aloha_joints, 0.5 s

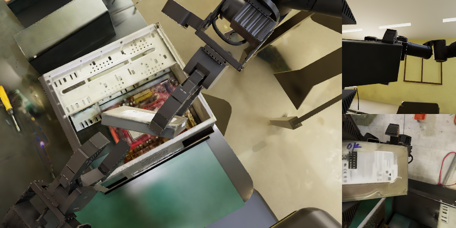R joints -88 -56 87 -98 -163 62 -14, 342 -10 321, -26 84 -48, 22 -43 -87, 99. L joints -4 34 -3 -104 -30 -61 -16, 372 55 324, 29 -93 23, 0 -24 -97, 108. Camera 194 53 954, 25 -15 -96, -51 -86 0
[-0.074, 0.594, -0.048, -1.813, -0.519, -1.059, -0.287, 1.00, -1.530, -0.976, 1.514, -1.712, -2.837, 1.080, -0.242, 0.92]

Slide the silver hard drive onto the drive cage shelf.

[0.118, 0.540, 0.037, -1.963, -0.446, -0.710, -0.401, 1.00, -1.614, -0.930, 1.583, -1.940, -2.842, 0.707, -0.594, 0.54]
